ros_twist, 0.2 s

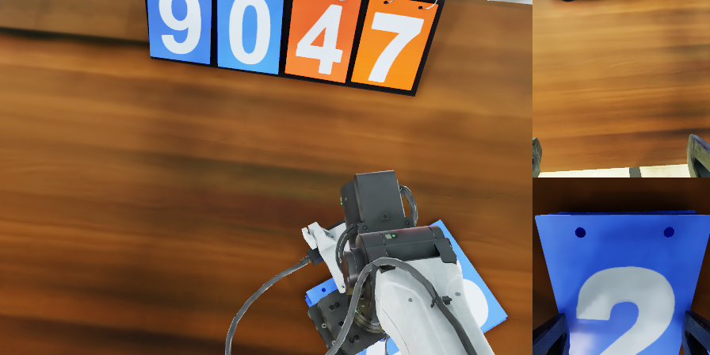R 276 -146 38, 0 -1 -100, 63 -77 1, 74. L 276 283 323, 49 2 -87, 2 -100 -1, 98. Camera 96 -60 861, 37 6 -93, 18 -98 1

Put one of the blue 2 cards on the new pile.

right_twist: {linear: {x: 0.068, y: -0.101, z: 0.034}, angular: {x: 0.00, y: 0.02, z: 0.01}}
right_gripper: {position: 0.068}
left_twist: {linear: {x: 0.000, y: 0.000, z: 0.000}, angular: {x: 0.00, y: 0.00, z: 0.00}}
left_gripper: {position: 0.098}
